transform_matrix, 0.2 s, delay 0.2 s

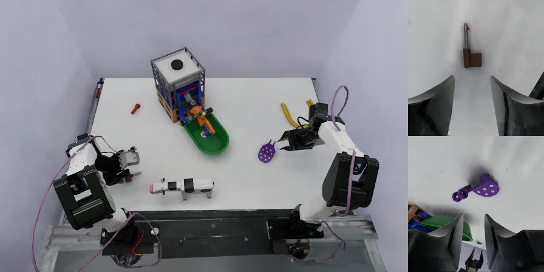R 315 -297 104, 26 18 -95, -95 -14 -28, 28. L 215 356 54, 14 -47 -87, -95 -30 1, 49. Camera -169 60 981, 52 -3 -86, -3 -100 2
right matrix: 0.180 -0.950 0.255 0.315 -0.974 -0.137 0.180 -0.297 -0.136 -0.281 -0.950 0.104; gripper: 0.028
left matrix: 0.262 -0.955 0.142 0.215 -0.831 -0.297 -0.470 0.356 0.491 0.005 -0.871 0.054; gripper: 0.049

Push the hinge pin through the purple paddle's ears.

right matrix: -0.113 -0.989 0.100 0.314 -0.917 0.142 0.372 -0.299 -0.382 -0.049 -0.923 0.101; gripper: 0.025
left matrix: 0.260 -0.955 0.140 0.214 -0.831 -0.296 -0.470 0.356 0.491 0.006 -0.871 0.054; gripper: 0.050
